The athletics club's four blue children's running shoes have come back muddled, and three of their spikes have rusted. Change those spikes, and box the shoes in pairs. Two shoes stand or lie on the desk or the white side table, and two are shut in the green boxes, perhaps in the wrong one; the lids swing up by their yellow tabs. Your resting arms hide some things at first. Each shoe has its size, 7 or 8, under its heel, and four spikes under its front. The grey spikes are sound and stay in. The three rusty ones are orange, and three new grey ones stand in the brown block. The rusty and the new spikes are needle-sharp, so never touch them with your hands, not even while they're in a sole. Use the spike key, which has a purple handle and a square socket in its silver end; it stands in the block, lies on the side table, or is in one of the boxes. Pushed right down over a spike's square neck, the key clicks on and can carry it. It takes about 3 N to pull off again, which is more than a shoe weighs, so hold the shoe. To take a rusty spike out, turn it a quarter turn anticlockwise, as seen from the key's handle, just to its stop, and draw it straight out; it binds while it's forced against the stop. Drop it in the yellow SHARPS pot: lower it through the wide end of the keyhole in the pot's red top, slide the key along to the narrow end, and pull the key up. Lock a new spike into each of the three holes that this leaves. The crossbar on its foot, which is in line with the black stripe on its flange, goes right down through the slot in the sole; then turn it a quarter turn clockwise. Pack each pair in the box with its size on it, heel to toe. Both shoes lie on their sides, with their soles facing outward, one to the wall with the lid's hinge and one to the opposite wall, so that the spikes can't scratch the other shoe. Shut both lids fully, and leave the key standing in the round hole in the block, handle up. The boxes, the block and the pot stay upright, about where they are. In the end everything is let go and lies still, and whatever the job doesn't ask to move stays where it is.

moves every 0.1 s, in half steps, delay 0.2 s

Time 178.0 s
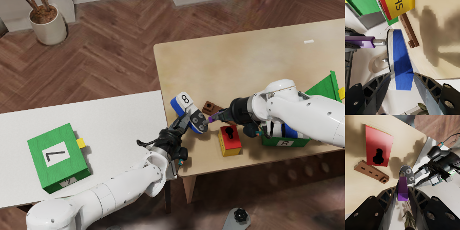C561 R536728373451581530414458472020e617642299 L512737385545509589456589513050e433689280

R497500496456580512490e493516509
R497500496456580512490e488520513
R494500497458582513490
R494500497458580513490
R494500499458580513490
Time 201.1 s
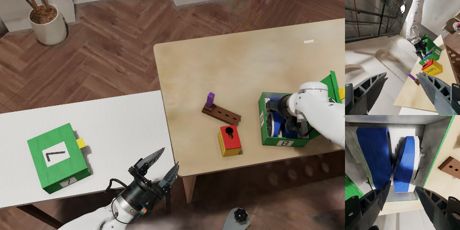C561 R596750392497590544400494506058e620655295 L501720338569479569555577468071e409684249

R501482494
R501464490
R504426484
R507398479
R528386484508500501500
R549392484514500502500
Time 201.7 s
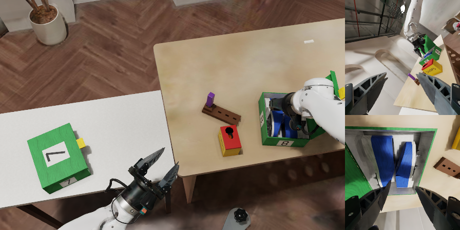C561 R597737388498590543400495506058e624651289 L501720338569479569555577468071e409684249

R567400483514502502500
R567400483514502504500
R565400482514500504500
R567400483514500502500
R567412483514502502500
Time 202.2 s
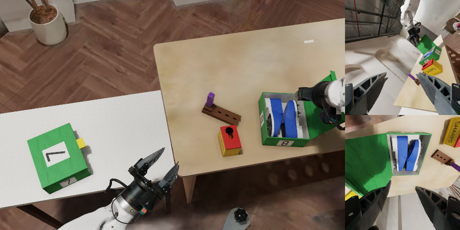C561 R612712384496585553400492504058e633647273 L501720338569479569555577468071e409684249

R565422484514502504500
R557462483510502503500
R550494488510502501500
R540510487506500501500
R526512489
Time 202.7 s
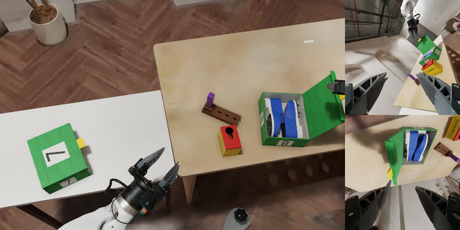C561 R627697380495578562401490504058e637647262 L501720338569479569555577468071e409684249

R519510492502502500500
R517512494504502501500
R517514492
R513512494502500502500
R515510496
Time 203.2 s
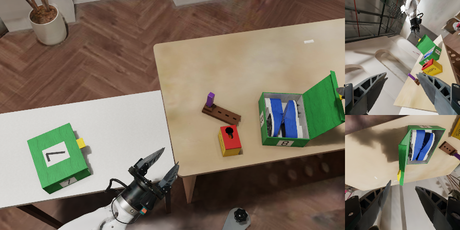C561 R632700378495577564401490504058e637648257 L501720338569479569555577468071e409684249

R517512494
R515510496502500500500
R511508495
R506506497
hold
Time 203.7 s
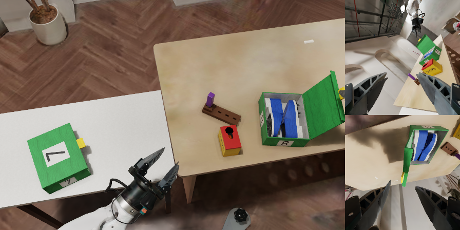C561 R635701378493576565401489503058e637648256 L501720338569479569555577468071e409684249

hold
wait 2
R498522516500502500486
R498542532500502498486
R478540529499496490492
R463524523498492484500
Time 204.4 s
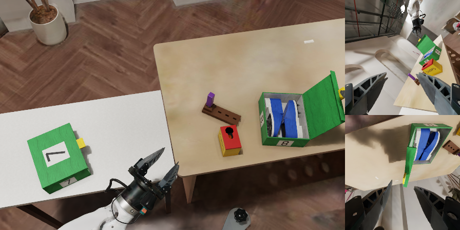C561 R635705381495575566401489504046e637648258 L501720338569479569555577468071e409684249

R439506516499488478500
R428496511501486474500
R420498510502484472500
R422502510502484472500
R422512508502484472500
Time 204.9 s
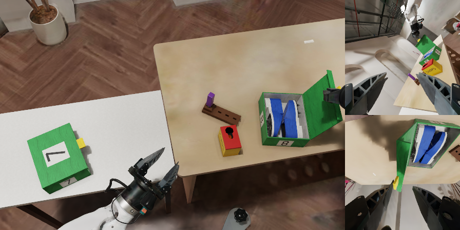C561 R623708385506575566401511496045e636647265 L501720338569479569555577468071e409684249

R425518506502484472500
R425526504500484472500
R427530504500484472500
R431536505500484472500
R435542503500484472500
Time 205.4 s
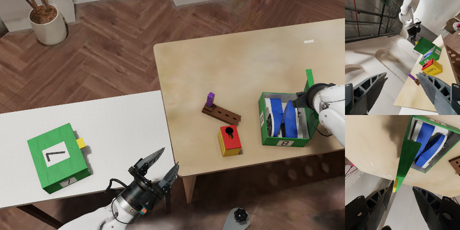C561 R606712387517571568408537485045e632648275 L501720338569479569555577468071e409684249

R439548504500484472500
R441552502500484472500
R449558501500486472500e467530550
R455562502500486470500e463534548
R464570499498486469500
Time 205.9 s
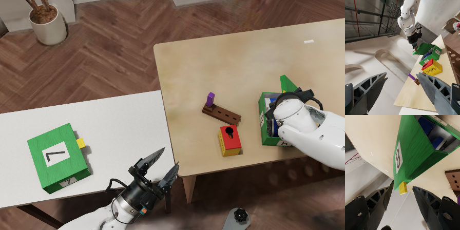C561 R592723389526564572424560474045e625651288 L501720338569479569555577468071e409684249

R468570500498484469500
R484544498498490482500
R490538497498494486500
R494538501500492482500
R490544499500490482500
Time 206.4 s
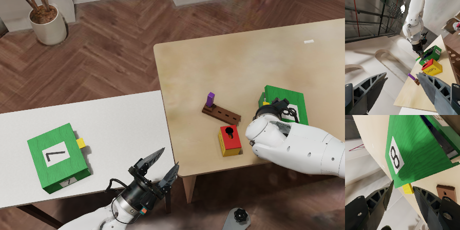C561 R586736390532558575441574468045e617657297 L501720338569479569555577468071e409684249

R496528497500496488500
R498522500499496490500
R498522502501496490500
R500522498499496492500
R498518498499496494500e486500512
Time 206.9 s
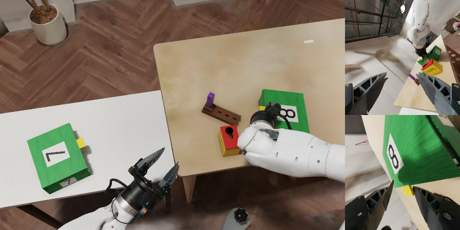C561 R584743390534554577452580465045e613661300 L501720338569479569555577468071e409684249

R500514500501498494500e486498512
R498512502501498492500
R498512502501496494500
R500514500501496494500
R502508500
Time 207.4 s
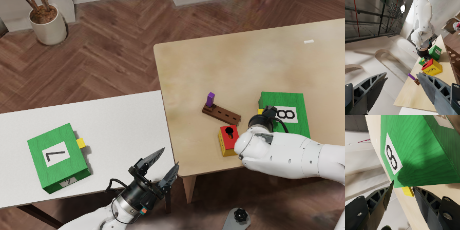C561 R584747390535552578458583464045e610662302 L501720338569479569555577468071e409684249

hold
hold
hold
R492488483
R486476466
R484472455
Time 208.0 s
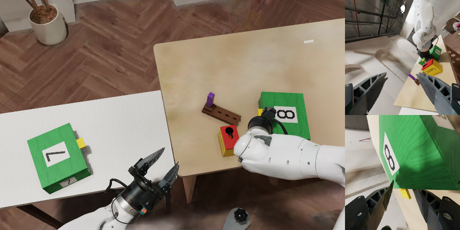C561 R584748388535550579460584464045e610662302 L501720338569479569555577468071e409684249

R484468455
R483444457
R485418462
R486402472e526452483
R485402476e522448485
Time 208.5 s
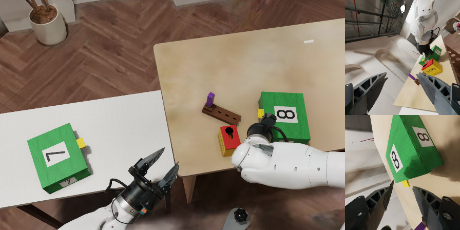C561 R580736377536551578460584463045e615659299 L501720338569479569555577468071e409684249

R491438489
R496476499
R502498498
hold
hold
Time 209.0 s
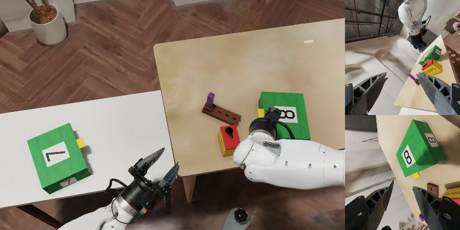C561 R578723374535551579459584464045e619652296 L501720338569479569555577468071e409684249

hold
hold
hold
hold
hold
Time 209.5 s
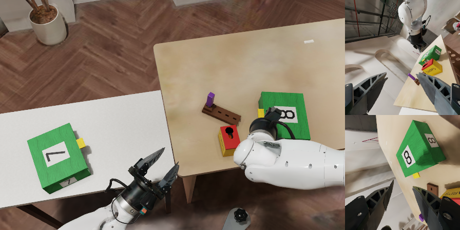C561 R578723374535551579459584464045e619652296 L501720338569479569555577468071e409684249

hold
hold
hold
hold
hold
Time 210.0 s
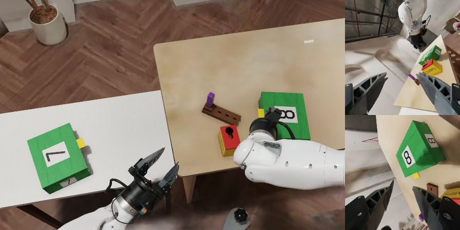C561 R578723374535551579459584464045e619652296 L501720338569479569555577468071e409684249

done
